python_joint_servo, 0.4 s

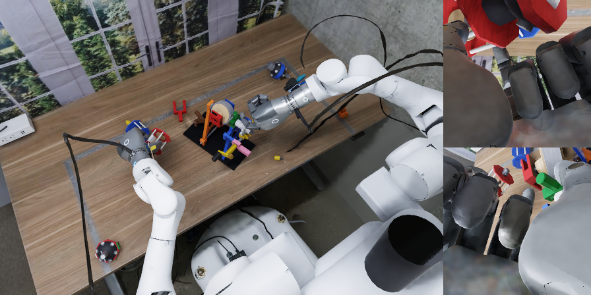R joints -48 -67 2 -142 -112 56 -29, 450 -105 272, 90 22 -37, 26 -96 7, 30, tips -58 -134 236, -57 -173 236, -24 -130 145, -1 -129 144, 15 -131 138. L joints 52 42 20 -129 36 51 -27, 572 183 172, 22 -42 -88, 85 52 -4, 31, tips -56 149 222, -57 190 222, -26 152 124, -7 162 127, 13 158 114. Camera -15 290 1093, 42 -27 -87, -54 -84 0
right.servo_j([-0.834, -1.166, 0.027, -2.480, -1.960, 0.977, -0.503])
right.gripper.move(0.030)
right.move_thumb(-0.058, -0.134, 0.236)
right.move_index(-0.057, -0.173, 0.236)
right.move_middle(-0.024, -0.130, 0.145)
right.move_ring(-0.001, -0.129, 0.144)
right.move_little(0.015, -0.131, 0.138)
left.servo_j([0.899, 0.737, 0.351, -2.256, 0.634, 0.884, -0.473])
left.gripper.move(0.031)
left.move_thumb(-0.056, 0.149, 0.222)
left.move_index(-0.057, 0.190, 0.222)
left.move_middle(-0.026, 0.152, 0.124)
left.move_ring(-0.007, 0.162, 0.127)
left.move_little(0.013, 0.158, 0.114)

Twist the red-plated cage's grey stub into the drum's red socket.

right.gripper.move(0.032)
right.move_index(-0.056, -0.172, 0.236)
right.move_little(0.015, -0.132, 0.138)
left.servo_j([0.920, 0.584, 0.418, -2.414, 0.983, 0.815, -0.776])
left.gripper.move(0.000)
